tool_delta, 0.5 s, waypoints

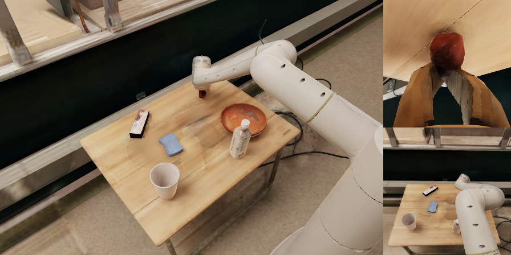R 60 928 1150, 5 81 59, -100 0 8, 41. Camera 952, 0 73 69, 100 0 0

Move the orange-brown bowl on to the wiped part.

R501500503500499500533
